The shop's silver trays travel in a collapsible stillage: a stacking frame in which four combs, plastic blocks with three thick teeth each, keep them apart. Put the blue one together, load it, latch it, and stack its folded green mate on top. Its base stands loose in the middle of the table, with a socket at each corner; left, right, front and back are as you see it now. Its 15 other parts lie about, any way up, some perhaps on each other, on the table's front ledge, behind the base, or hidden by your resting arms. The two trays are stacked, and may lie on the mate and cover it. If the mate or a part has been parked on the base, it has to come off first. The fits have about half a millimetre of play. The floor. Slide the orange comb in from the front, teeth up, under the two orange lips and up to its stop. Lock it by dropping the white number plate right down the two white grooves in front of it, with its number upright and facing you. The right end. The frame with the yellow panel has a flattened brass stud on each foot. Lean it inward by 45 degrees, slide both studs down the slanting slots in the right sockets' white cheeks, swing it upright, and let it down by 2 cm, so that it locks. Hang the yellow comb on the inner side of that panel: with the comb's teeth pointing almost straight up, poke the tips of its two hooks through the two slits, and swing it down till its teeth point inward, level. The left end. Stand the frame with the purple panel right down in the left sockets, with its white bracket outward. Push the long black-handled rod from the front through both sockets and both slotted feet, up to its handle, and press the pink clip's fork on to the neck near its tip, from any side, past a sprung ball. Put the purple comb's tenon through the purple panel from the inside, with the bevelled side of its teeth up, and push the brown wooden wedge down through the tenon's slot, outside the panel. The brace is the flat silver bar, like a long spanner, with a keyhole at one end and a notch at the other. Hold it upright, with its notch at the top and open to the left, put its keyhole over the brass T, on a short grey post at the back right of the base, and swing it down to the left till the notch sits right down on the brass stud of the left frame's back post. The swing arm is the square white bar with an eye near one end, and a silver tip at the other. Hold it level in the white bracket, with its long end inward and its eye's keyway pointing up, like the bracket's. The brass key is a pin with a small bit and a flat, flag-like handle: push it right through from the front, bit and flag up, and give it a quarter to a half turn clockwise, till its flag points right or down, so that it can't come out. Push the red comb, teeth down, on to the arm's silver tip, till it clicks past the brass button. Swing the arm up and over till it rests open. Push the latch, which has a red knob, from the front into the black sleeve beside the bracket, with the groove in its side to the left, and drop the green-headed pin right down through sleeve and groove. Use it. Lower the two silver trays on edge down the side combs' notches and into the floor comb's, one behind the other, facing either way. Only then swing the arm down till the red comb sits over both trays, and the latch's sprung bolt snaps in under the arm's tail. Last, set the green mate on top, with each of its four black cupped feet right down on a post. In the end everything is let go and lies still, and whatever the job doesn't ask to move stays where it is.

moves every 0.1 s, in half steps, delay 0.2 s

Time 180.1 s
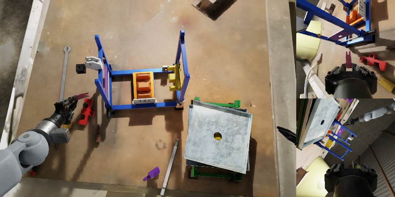C571 R606722298415495552473418449027e653663194 L431760340525560576508577437020e370662222

L507502578532516516490
L522514582536520516490
L531522591540524517490
L530530581536522516490
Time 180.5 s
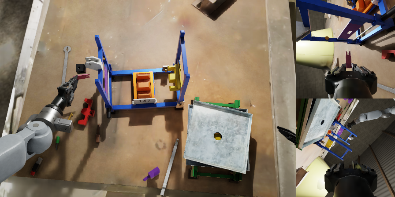C571 R606722298415495552473418449027e653663194 L433758359528540587491592461020e374664240

L522532572534518514490
L521534556527516511490
L520534548523514509490
L506524519513508507490
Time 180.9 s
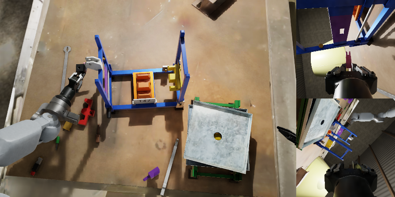C571 R606722298415495552473418449027e653663194 L440763375539520590478597489020e384672260

L499516494
L499508488
L503508488
L503504494
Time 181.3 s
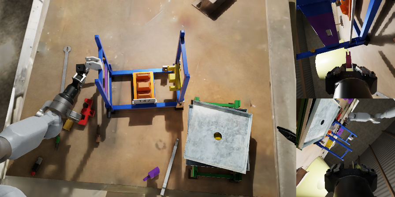C571 R606722298415495552473418449027e653663194 L442767378543514589473596498020e389679266

hold
hold
hold
L508500499
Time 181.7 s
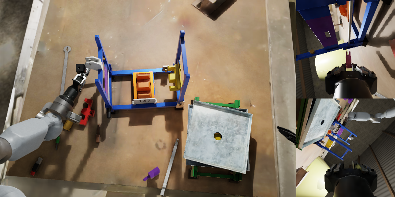C571 R606722298415495552473418449027e653663194 L442768377543514589473596498020e389679266

L512504499
L518506498500500502490
L520504500
L518502500498502502490
L510502501
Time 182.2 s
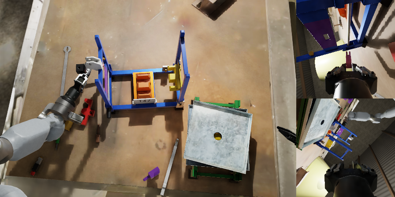C571 R606722298415495552473418449027e653663194 L444769376543514589472596498020e390679266

L506498501
hold
hold
hold
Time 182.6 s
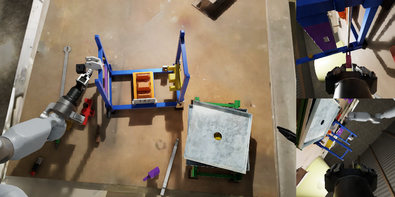C571 R606722298415495552473418449027e653663194 L445769376543515589471596497020e390679267

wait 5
L502500502
L506500501
L508500501
L508502501
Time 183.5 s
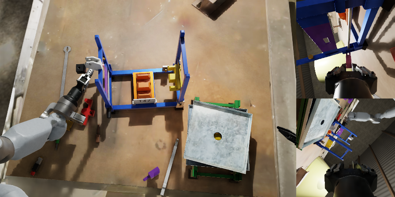C571 R606722298415495552473418449027e653663194 L446769376544515589471596497020e390679267

L508502501
L506502501
L508502501
L510504501
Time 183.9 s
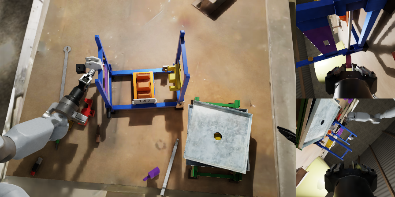C571 R606722298415495552473418449027e653663194 L448770376544515589471596498020e391680268

L512504501
L512502501
L508500501
hold
